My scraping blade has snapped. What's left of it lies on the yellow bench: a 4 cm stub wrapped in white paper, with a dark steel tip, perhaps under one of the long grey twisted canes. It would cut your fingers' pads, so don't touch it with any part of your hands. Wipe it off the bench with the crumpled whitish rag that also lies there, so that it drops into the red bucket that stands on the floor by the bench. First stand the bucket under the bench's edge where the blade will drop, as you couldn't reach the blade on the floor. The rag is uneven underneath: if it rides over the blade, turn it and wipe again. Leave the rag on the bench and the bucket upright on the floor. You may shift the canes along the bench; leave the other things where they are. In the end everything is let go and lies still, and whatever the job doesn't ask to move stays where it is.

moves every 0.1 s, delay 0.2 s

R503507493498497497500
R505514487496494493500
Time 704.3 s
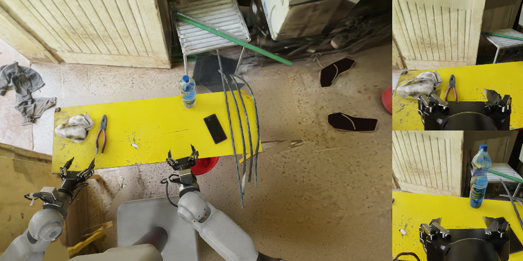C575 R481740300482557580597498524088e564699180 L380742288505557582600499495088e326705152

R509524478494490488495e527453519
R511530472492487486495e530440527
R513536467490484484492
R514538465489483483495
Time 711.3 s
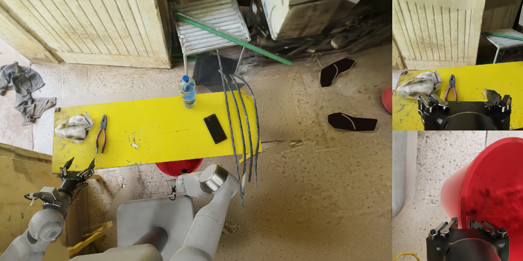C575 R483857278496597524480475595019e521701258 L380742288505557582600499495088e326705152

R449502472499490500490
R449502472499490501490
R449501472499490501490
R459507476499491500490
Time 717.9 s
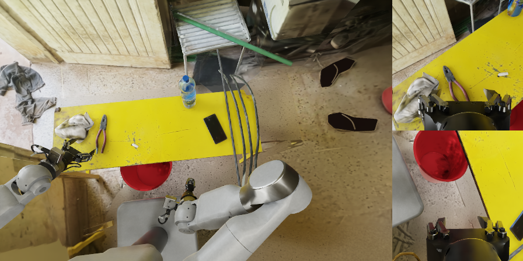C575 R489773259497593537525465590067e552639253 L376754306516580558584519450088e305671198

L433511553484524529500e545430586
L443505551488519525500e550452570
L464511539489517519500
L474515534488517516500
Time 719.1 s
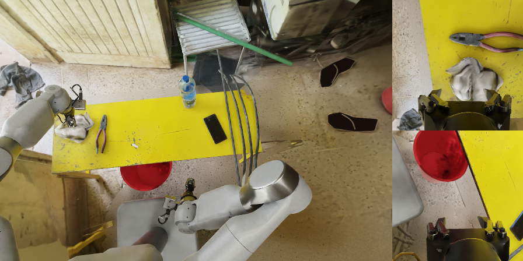C575 R489773259497593537525465590067e552639253 L347773344476597507502508400088e357650263

hold
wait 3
L497515501
L495527501
L496528499
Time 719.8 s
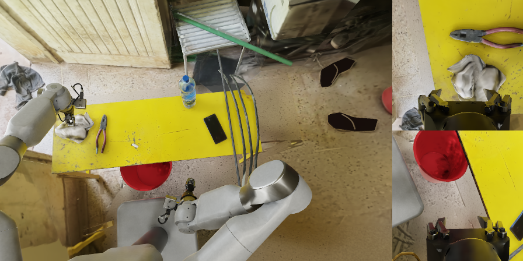C575 R489773259497593537525465590067e552639253 L346774346475597507500507400088e360653264

L497521501
L497517502
L498516501500499500500
L499513501
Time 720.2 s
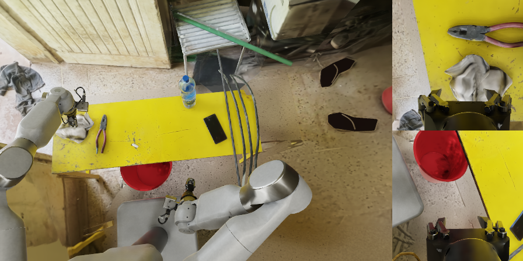C575 R489773259497593537525465590067e552639253 L344784346475597507500507400088e362662265

L500510501
L500507501
L500506500e499512497
L500506500e499512497
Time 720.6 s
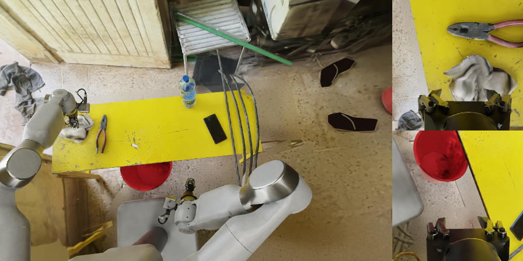C575 R489773259497593537525465590067e552639253 L343789346474596506501507400088e365668264

L501508500
L499508500
L501505500500500500460
L501502500500500500460
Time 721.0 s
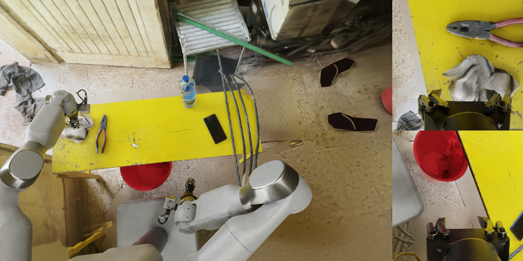C575 R489773259497593537525465590067e552639253 L342791346475597506501507400088e365672263

L501500501500500500460
L503504497499500500460
L503505495499500500460
L504505495499500500463
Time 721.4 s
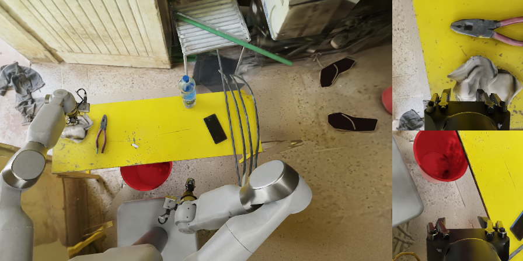C575 R489773259497593537525465590067e552639253 L342790348474596507502508400043e366673263

L503504496499500499463
L503504496499500499463
L503504496
L503504496
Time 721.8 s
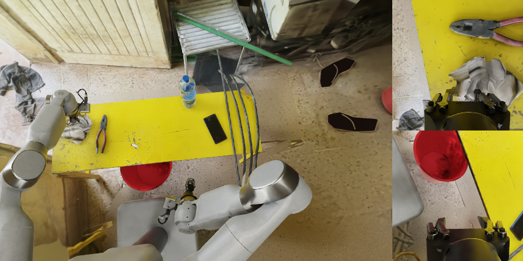C575 R489773259497593537525465590067e552639253 L342791347474596507502508400038e365672263

L503504496
L503504496
L503504496
L503504496
L503504496
L503504496
L504494494499505499490
L505485492498509499490
L505469490498514500490
L504456494500518500490
L505448492500521500490
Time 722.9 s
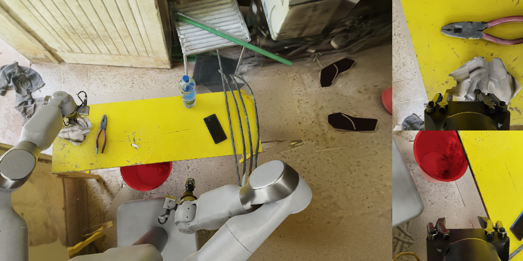C575 R489773259497593537525465590067e552639253 L343788344475597508492506400038e360664263

L508446490500523500490
L517448491500525500490e475450481
L523450493499527500490e480457481
L530463496499528500490
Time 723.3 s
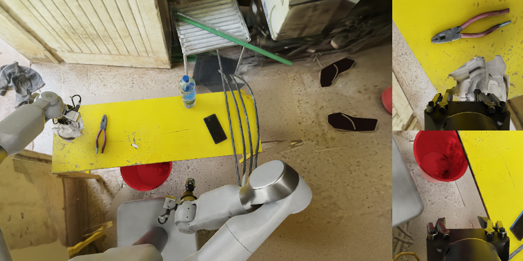C575 R489773259497593537525465590067e552639253 L345768341478596515461505408037e349642259

L528473501500529501490
L529482500499529502490
L529484502499528503490
L536488505499529503490
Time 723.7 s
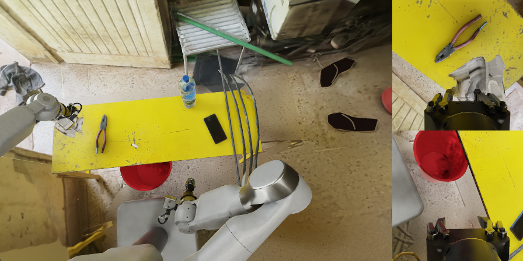C575 R489773259497593537525465590067e552639253 L356756339485597521427503432037e346629254

L539490506499529503490
L539492505499529503490
L539493506500529502490e509497504
L539494506500529502490e509500505
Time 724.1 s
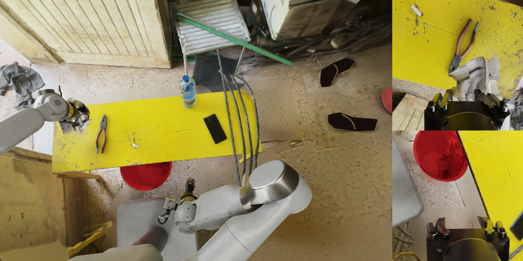C575 R489773259497593537525465590067e552639253 L369752340490597524407499464037e349625255

L541496506499529502490
L540498505501529503490
L536498506504528503490
L535500503503528503490
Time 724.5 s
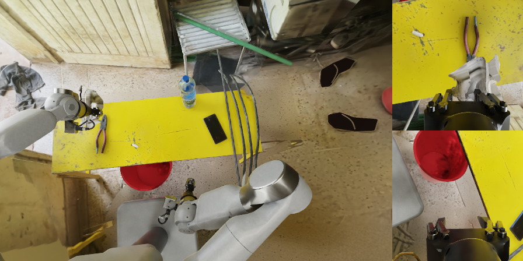C575 R489773259497593537525465590067e552639253 L385751341497597525400495508037e354624257

L537501503503528503490
L537501504503528503490
L536502504503529503490
L534504506504529503490
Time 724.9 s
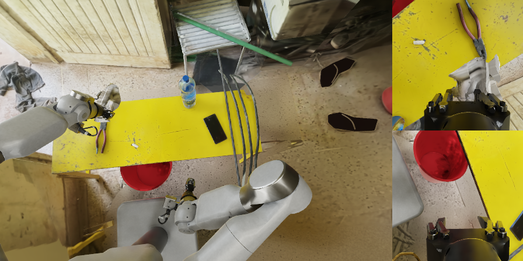C575 R489773259497593537525465590067e552639253 L402751343506595529416489553037e360624259

L532505506504528503490
L533508505504528504490
L534510506505528504490
L535515506506528503490e510520509
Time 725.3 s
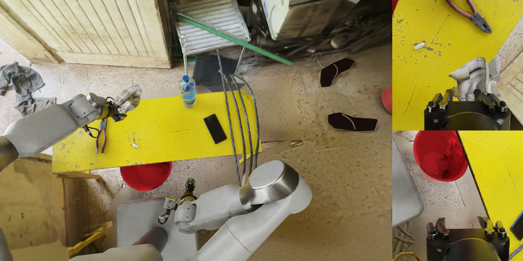C575 R489773259497593537525465590067e552639253 L417754343515594530447482583037e367625262

L535518507507527503490e506527509
L534518505506523501490
L530516505506521501490
L519512505504515502490e503520505
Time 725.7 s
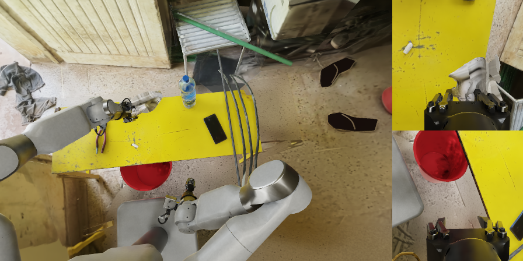C575 R489773259497593537525465590067e552639253 L429760345521593530481474595037e373632265

L511509504503509502490e495520503
L508501504502503499490
L504498503
L501497504
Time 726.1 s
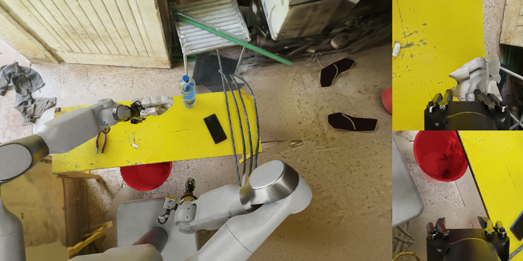C575 R489773259497593537525465590067e552639253 L438766345526592530505468595037e375639267

L501497504
L501497504
L501497504
L500498503
L500498502
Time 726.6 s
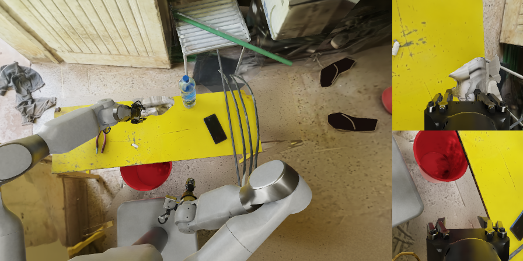C575 R489773259497593537525465590067e552639253 L439766345526592530504468594037e375640267

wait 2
L493508494498500500490
L486517487495500500490
L479526481493500501490
L478528481493500501490e479523498
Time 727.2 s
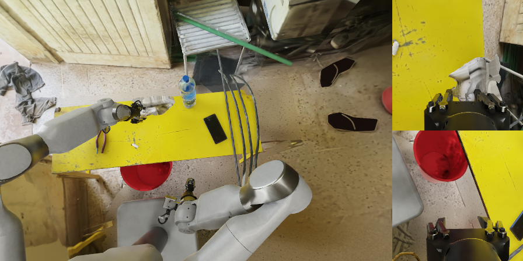C575 R489773259497593537525465590067e552639253 L438767345527592529505469595037e374641267

L482522485495500500490e478523497
L485521484494499499490
L484523481494500500490
L485519486496500500490
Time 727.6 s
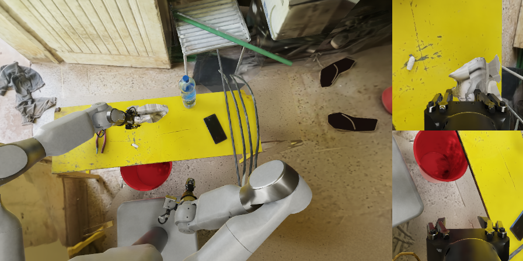C575 R489773259497593537525465590067e552639253 L430777338526594521505477597037e368648266

L484518486496499500490e485515496
L484518485496499500490e484517495
L483520482495499500490
L483520482495500500490
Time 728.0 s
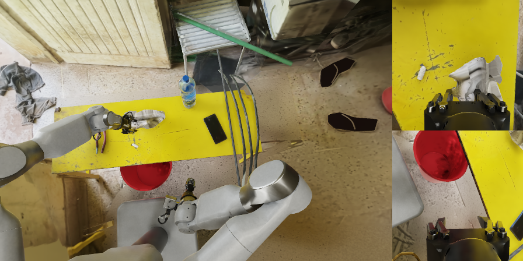C575 R489773259497593537525465590067e552639253 L424784333526595516505482598037e364652266

L488515479497500500490
L491511474
L499506468e481501492
L502502466e481500492
